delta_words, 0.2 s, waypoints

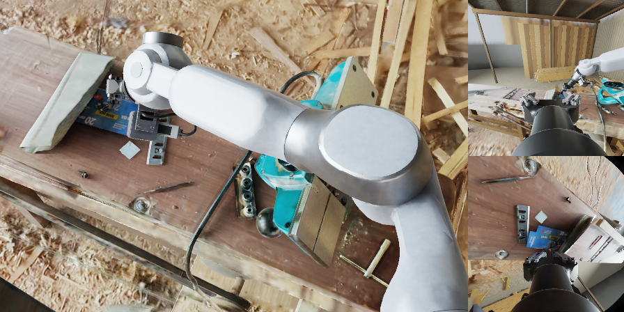R -216 894 573, -39 82 41, -92 -39 -11, 11. L -383 683 263, 16 25 95, 99 0 -17, 90. Camera 941, 0 90 44, 100 0 0

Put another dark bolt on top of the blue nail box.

R left 2 down 7 away 2 tipaway 0 close 11
